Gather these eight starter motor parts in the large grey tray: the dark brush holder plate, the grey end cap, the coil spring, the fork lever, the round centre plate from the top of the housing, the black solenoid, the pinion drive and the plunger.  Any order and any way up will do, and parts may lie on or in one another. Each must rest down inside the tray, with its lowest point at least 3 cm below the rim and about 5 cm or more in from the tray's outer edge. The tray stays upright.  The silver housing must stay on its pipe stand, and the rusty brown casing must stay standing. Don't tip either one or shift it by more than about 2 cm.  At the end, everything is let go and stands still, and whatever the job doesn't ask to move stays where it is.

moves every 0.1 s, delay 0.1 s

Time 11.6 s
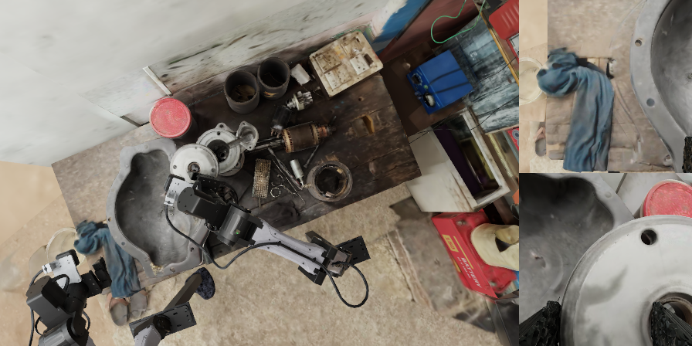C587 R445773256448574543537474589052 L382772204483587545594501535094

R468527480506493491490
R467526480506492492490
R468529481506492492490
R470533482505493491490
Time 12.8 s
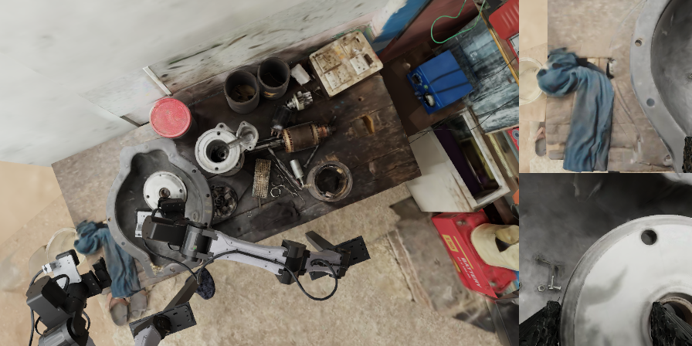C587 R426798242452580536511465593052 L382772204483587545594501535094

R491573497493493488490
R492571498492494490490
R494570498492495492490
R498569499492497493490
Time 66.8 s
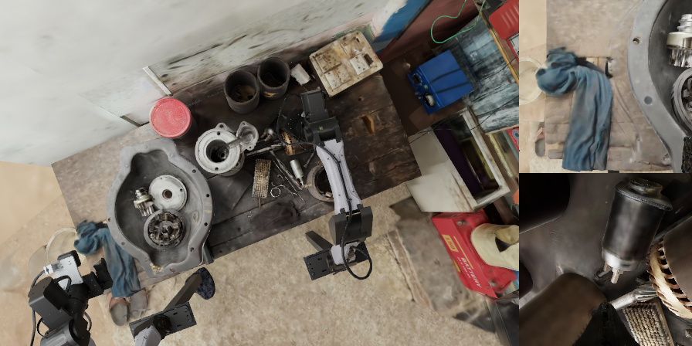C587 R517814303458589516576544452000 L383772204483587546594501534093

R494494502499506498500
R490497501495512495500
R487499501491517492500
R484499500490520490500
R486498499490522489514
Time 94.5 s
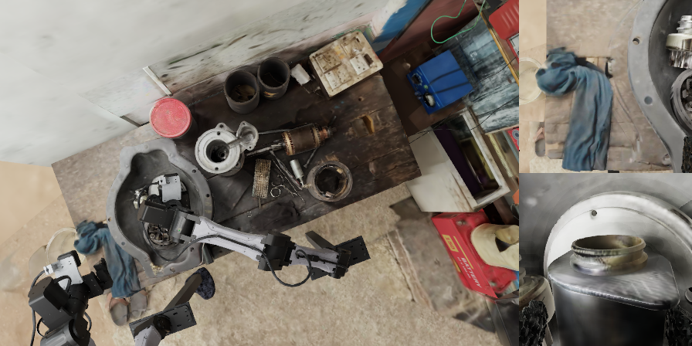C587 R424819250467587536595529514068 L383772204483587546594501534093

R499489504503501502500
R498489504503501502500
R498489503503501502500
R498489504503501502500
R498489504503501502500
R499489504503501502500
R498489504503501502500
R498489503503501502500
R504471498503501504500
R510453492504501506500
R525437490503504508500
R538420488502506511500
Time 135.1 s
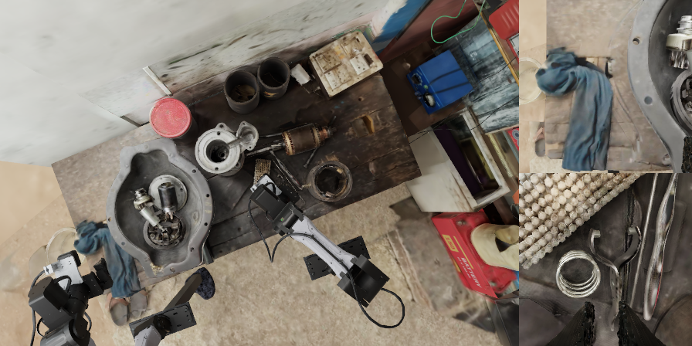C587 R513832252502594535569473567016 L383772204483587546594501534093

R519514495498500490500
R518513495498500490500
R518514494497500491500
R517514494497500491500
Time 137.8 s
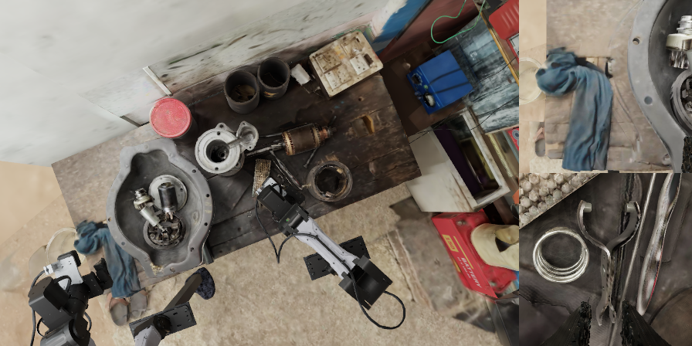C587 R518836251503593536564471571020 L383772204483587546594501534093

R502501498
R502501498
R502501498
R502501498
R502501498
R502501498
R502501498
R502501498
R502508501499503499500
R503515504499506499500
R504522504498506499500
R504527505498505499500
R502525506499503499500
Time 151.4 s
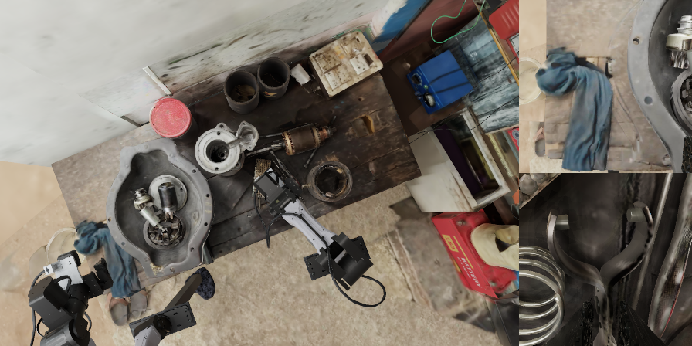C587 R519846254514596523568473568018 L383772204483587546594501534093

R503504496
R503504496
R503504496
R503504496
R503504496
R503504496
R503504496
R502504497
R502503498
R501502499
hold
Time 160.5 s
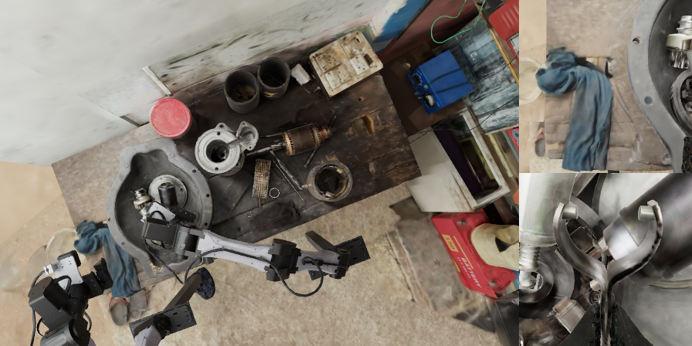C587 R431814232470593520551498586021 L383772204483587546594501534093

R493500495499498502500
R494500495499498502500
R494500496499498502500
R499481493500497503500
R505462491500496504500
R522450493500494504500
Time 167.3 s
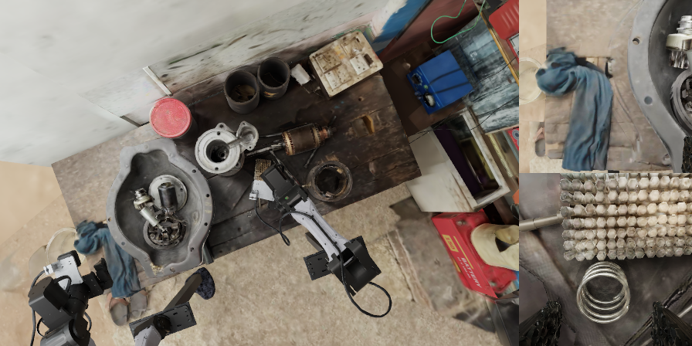C587 R510842250482598507516496599052 L383772204483587546594501534093

R496519504
R496515505
R496509505
R497505504
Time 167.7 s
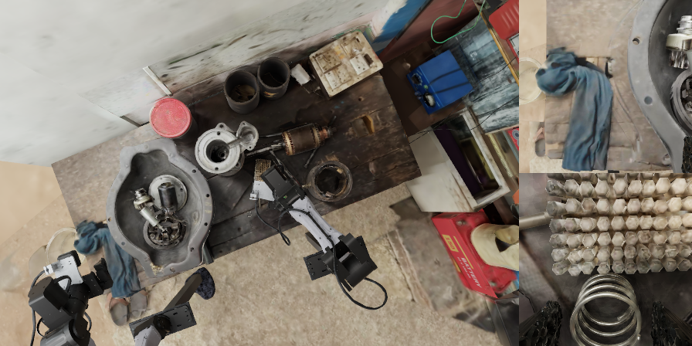C587 R509846251482598507516496599052 L383772204483587546594501534093

R497502502502499500495
R498502500501499499495
R499502499500499499493
R500502499500499498493
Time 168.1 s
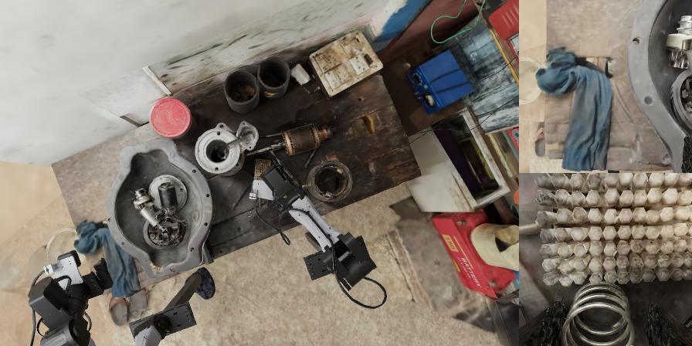C587 R509846252481598508516495599045 L383772204483587546594501534093

R500502499500499498493
R499502499500499498493
R499501499500499499493
R499501499500499499493
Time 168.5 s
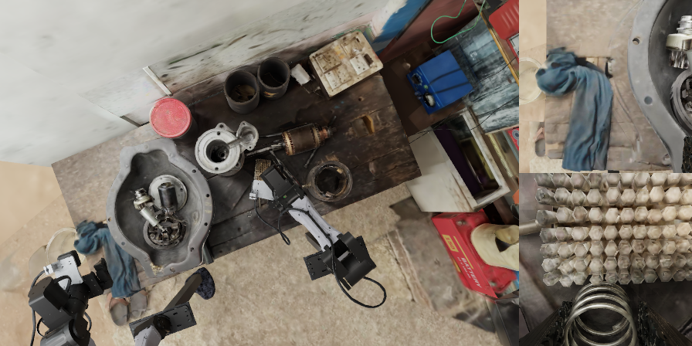C587 R509847252481598508516495599033 L383772204483587546594501534093

R499501499501499499493
R499501499501499499493
R499501499501499499493
R500501500501499499493
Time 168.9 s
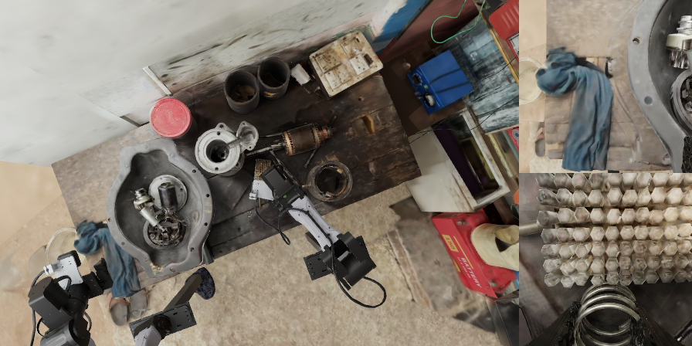C587 R509847252481598508516495599026 L383772204483587546594501534093

R500501499500499498493
R500501499500499498495
R500501499500499498495
R501489500501500498506
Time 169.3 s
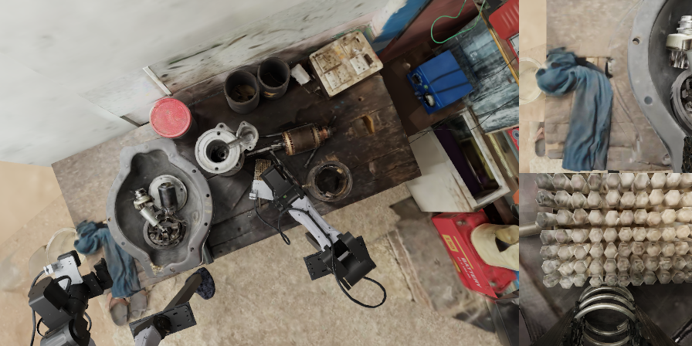C587 R509847252481598508515495599025 L383772204483587546594501534093

R501477501503500498500
R502455502504500499500
R502434502506500501500
R487423502509500503500
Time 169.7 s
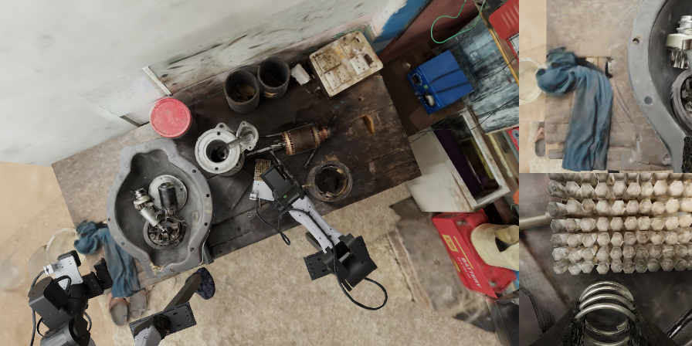C587 R509840252481598508515494599025 L383772204483587546594501534093

R476425498510501503500
R467436492509501502500
R464441491508503502500
R463442493509506503500
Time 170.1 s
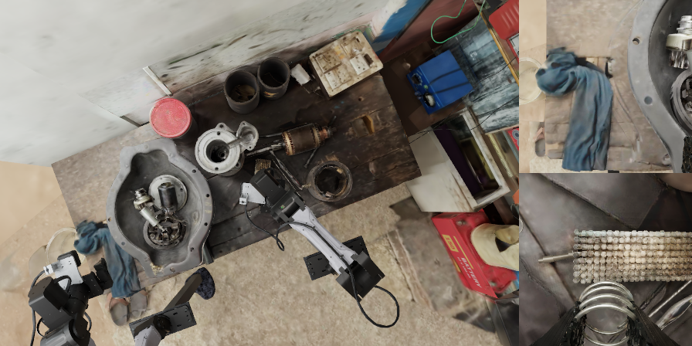C587 R495818250474595517511485598025 L383772204483587546594501534093

R461442496510507503500
R458447497510507503500
R458453497509508501500
R457456498509508500500
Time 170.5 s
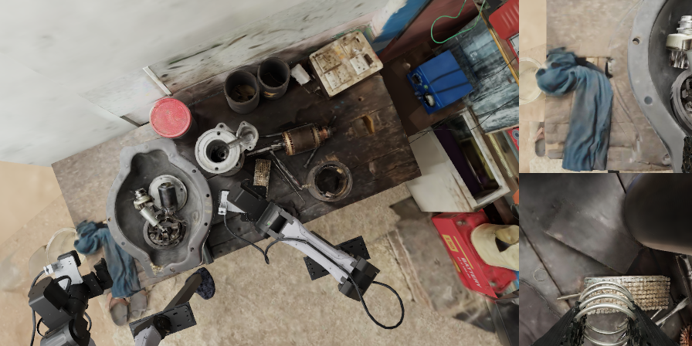C587 R481803248469592525513478597025 L383772204483587546594501534093

R455456498509508500500
R465465499508508499500
R478476499506508499500
R490485499505508498500
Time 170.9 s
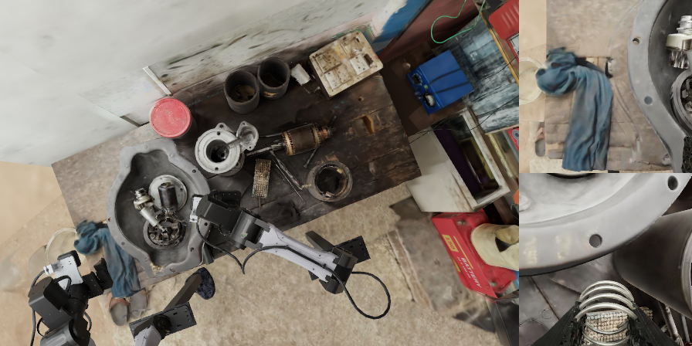C587 R465792246468589531515472595025 L383772204483587546594501534093

R493488501504507498500
R492487501505505499500
R492487501505505500500
R493487501505504500500
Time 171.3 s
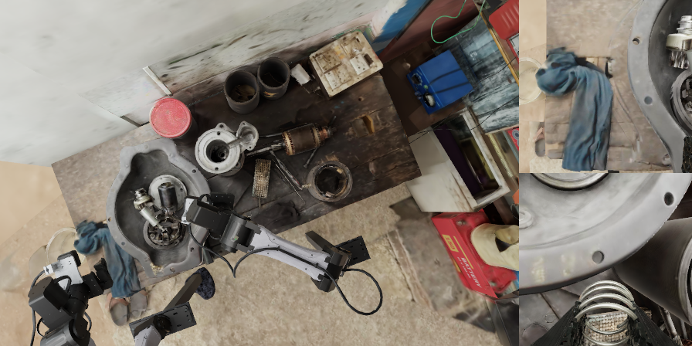C587 R463791246470590533516471594025 L383772204483587546594501534093

R492487501504504501500
R492487501504504501500
R493488501504504501500
R495489501504504501500
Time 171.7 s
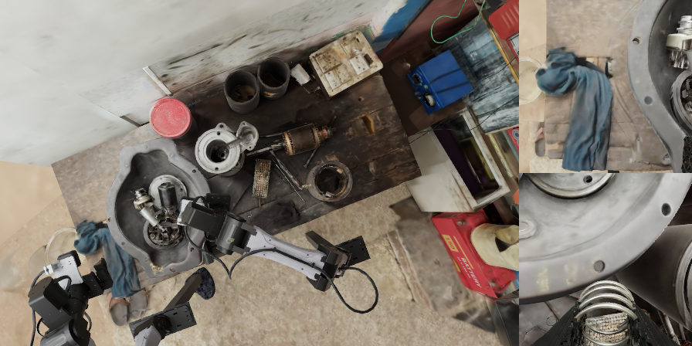C587 R460790245470589534517470594025 L383772204483587546594501534093

R497491501504503501500
R499492502504503500500
R499491503504503501500
R498491503504503501500
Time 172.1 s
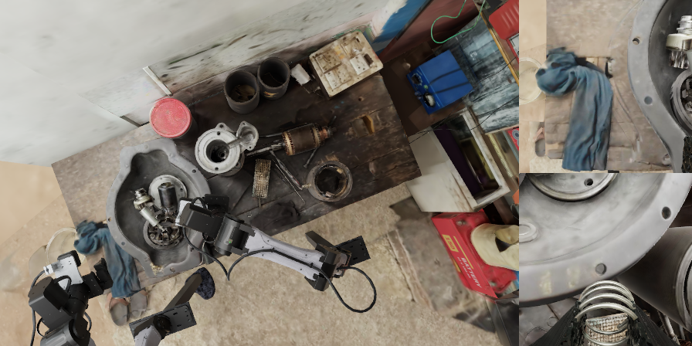C587 R460790245471589534517470594025 L383772204483587546594501534093

R498491503504503501500
R498491503504503501500
R498491502504503501500
R498491502504503501500
R497491502504503502500
R497491503504503502500
R497491503504503502500
R497491503504503502500
R497491503504503502500
R497491503504503502500
R497491503503503502500
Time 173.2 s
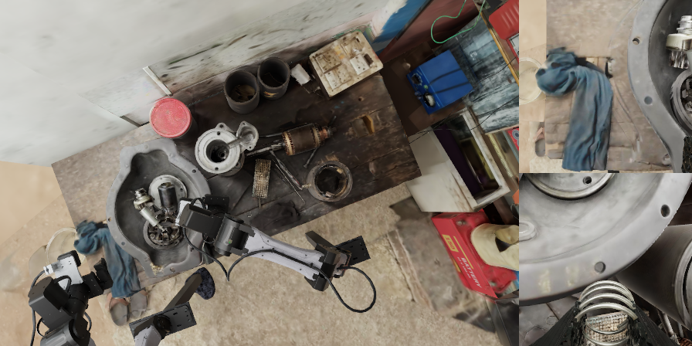C587 R460789245471589536518468593025 L383772204483587546594501534093

R498494502502502501500
R500498501
hold
hold
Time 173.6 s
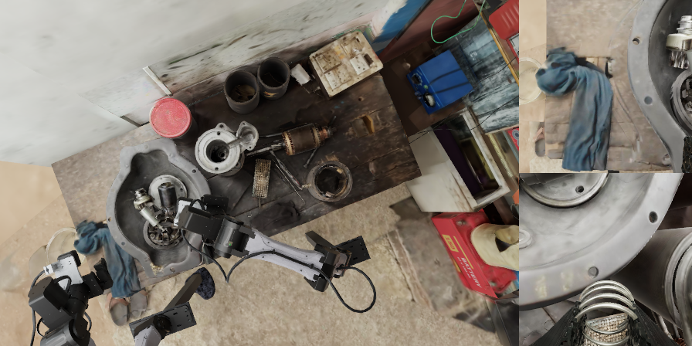C587 R460787246470588538520467592025 L383772204483587546594501534093

hold
R487507501501500499500
R473512502502500500500
R462516502503500501500
R463524503503501499500
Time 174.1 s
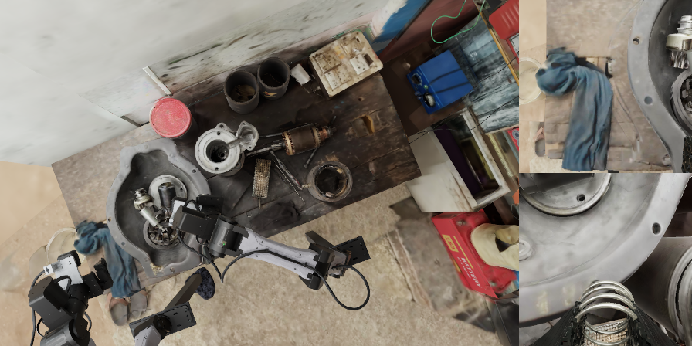C587 R452792245473588538518466592025 L383772204483587546594501534093

R465525505503502498500
R468526507503503497500
R473530507502503496500
R481535505501502494500
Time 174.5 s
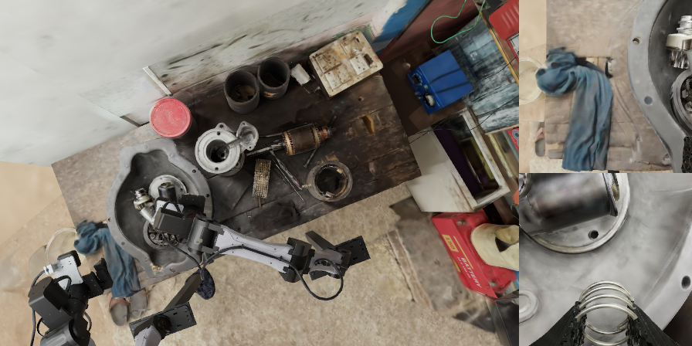C587 R441801247475588541519463591025 L383772204483587546594501534093

R486538504501502493500
R489539503501502494500
R490539503500502495500
R493532503500501497500
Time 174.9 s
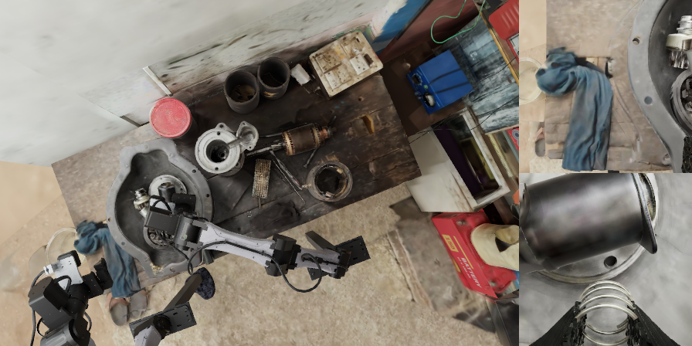C587 R438814247483590540517462591025 L383772204483587546594501534093

R494529504
R496519504
R497513503
R497504503501501502523
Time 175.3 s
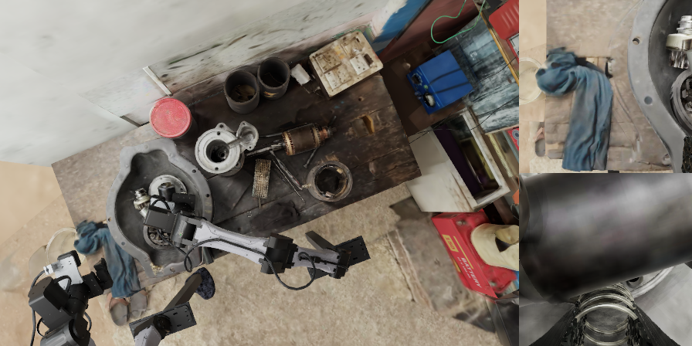C587 R437820247484590540516462591025 L383772204483587546594501534093

R498503503501501501523
R499504502501501500513
R500504502
R500504502
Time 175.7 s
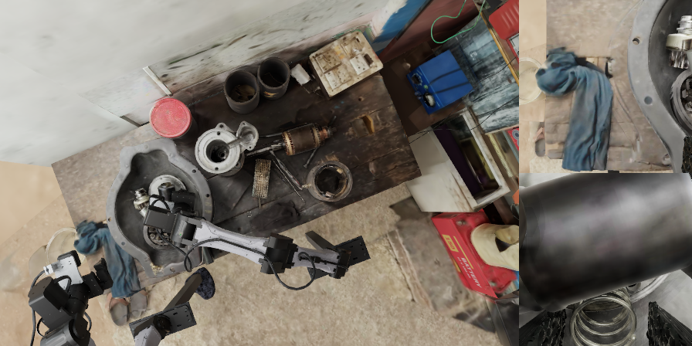C587 R436820248484590541517462591047 L383772204483587546594501534093

R500504501
R502486496501500501500
R505467490501500502500
R516450485
R528438483501500503500
R543435483
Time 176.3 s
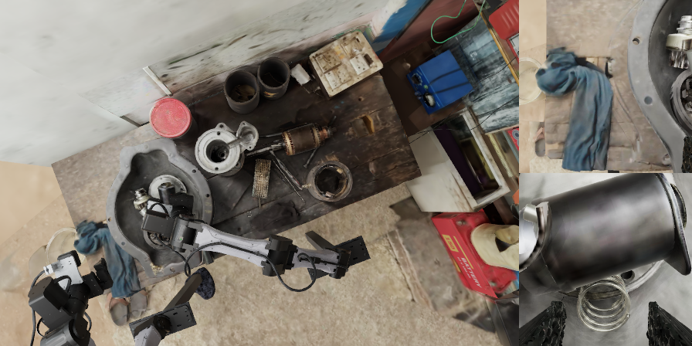C587 R438811244482590541517462591047 L383772204483587546594501534093

R552428484
R541444489
R545454487501501498500
R550463485499501495500
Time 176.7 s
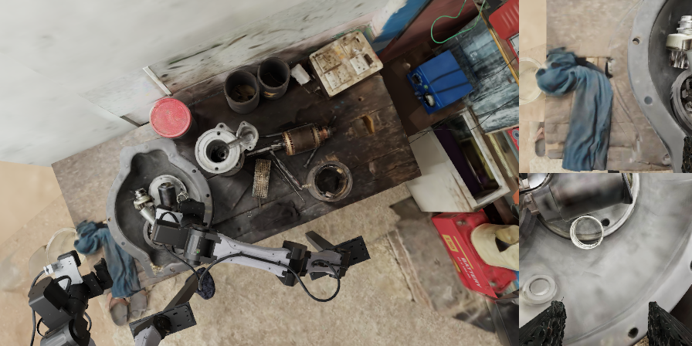C587 R447793241478588542519461590048 L383772204483587546594501534093

R549470485499500494500
R544471488499500497500
R536476491
R529482493
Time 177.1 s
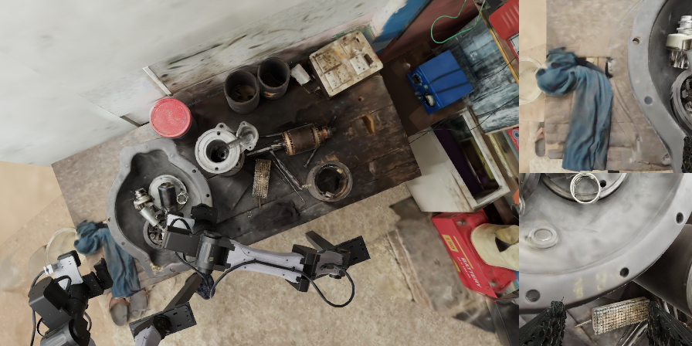C587 R457787237482589541518462591048 L383772204483587546594501534093

R524487494500501498500
R522489495
R521488495
R521486495
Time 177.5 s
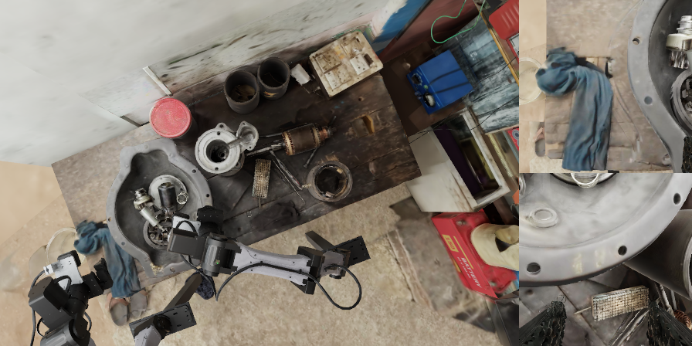C587 R461786236484590541517462591048 L383772204483587546594501534093

R522484495
R520485495
R518487496
R515490497
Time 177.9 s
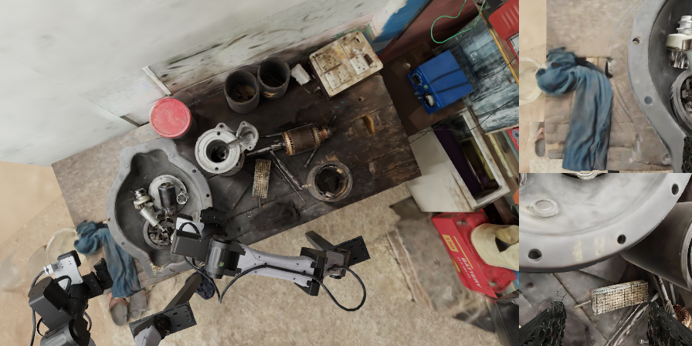C587 R463784235483590541518462591048 L383772204483587546594501534093

R514492498
R514492498
R513491498
R513491498
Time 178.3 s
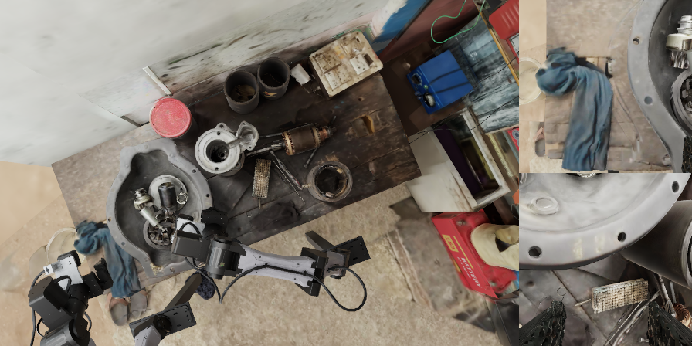C587 R463784235484590541517462591048 L383772204483587546594501534093

R513490498
R513490498
R513490498
R513490498
R513490498
R511491499
R507494499
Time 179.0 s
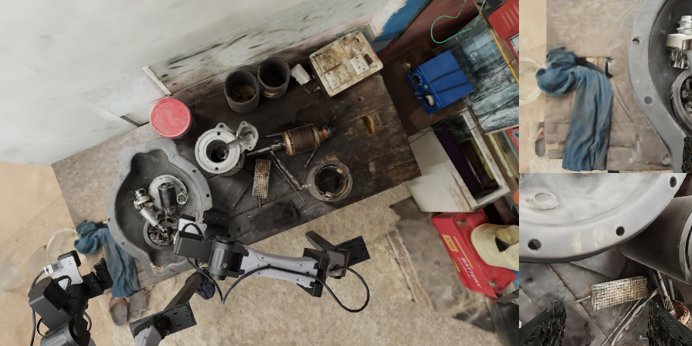C587 R466781235483589541518461591048 L383772204483587546594501534093

R503499500
R501503500
R500504500
R500504500
R500504500
R500503500
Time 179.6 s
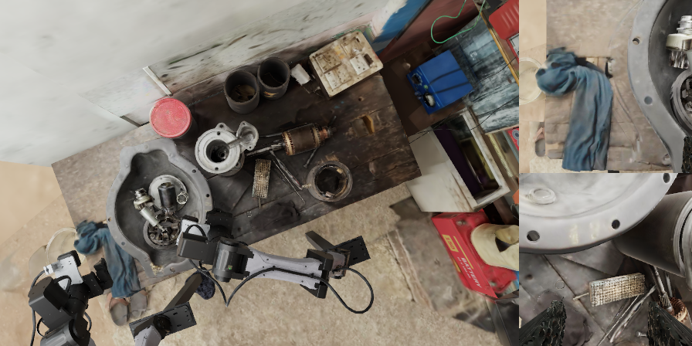C587 R466781235483589542518461590048 L383772204483587546594501534093

R500503500
R500503500
R500503500
R499502501
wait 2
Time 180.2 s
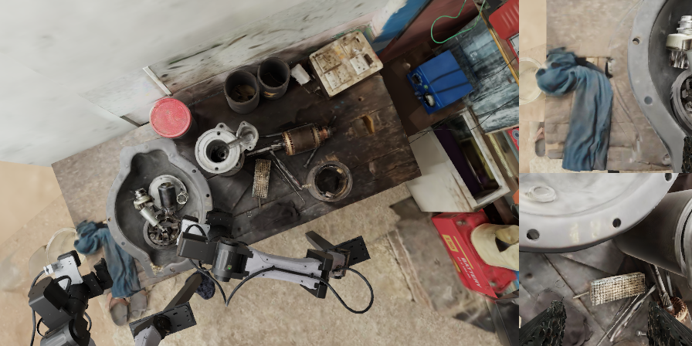C587 R466781234483589541518461591048 L383772204483587546594501534093

hold
hold
hold
hold
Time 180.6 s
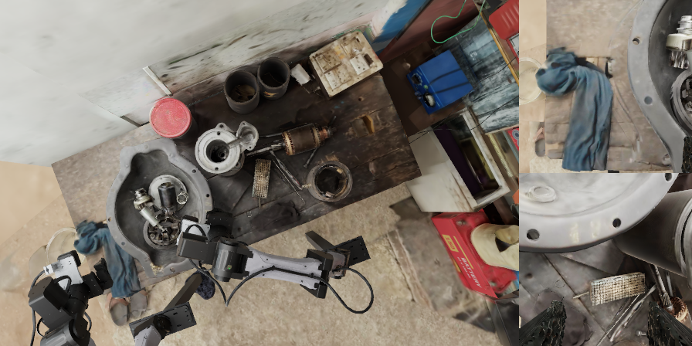C587 R466781234483589541518461591048 L383772204483587546594501534093

hold
hold
hold
hold
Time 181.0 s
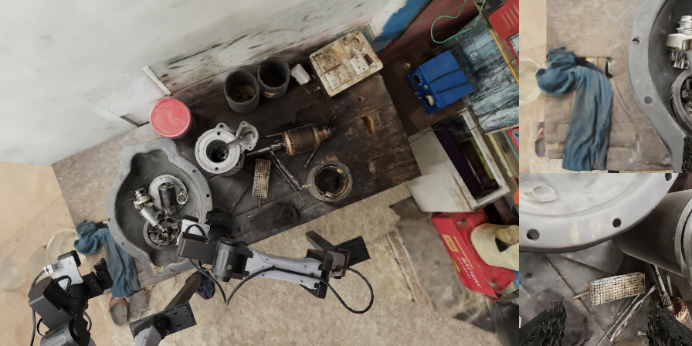C587 R466781234483589541518461591048 L383772204483587546594501534093

hold
hold
hold
hold
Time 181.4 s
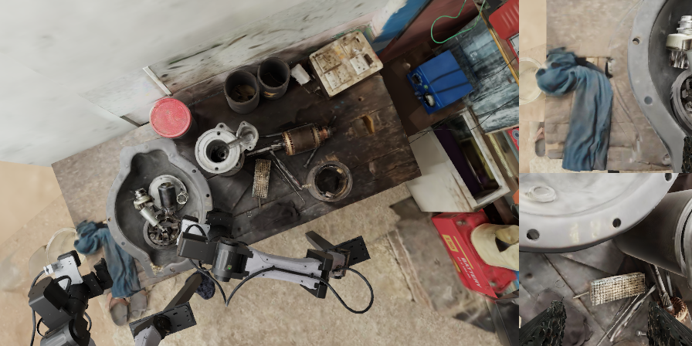C587 R466781234483589541518461591048 L383772204483587546594501534093

done
